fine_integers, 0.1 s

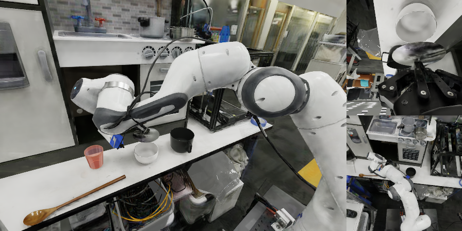R 634 209 160, 5 -71 -70, 100 8 -1, 4. Camera 91 537 585, 66 -58 -48, -63 -77 8
63359,20943,15974,16732,18243,-7085,448

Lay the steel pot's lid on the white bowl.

63181,20885,15791,16752,18293,-7082,0
